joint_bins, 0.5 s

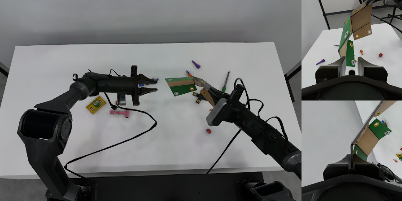R joints 8 71 -27 -40 -23 -20, 319 -159 295, 81 47 -35, -55 40 -73, 3. L joints -12 114 -67 -84 61 -42, 369 41 237, 11 -92 -37, -99 -6 -14, 22. Camera 20 38 954, 38 2 -93, -1 -100 -2

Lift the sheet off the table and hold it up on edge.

127 124 133 114 118 134 0 128 128 128 128 128 128 55
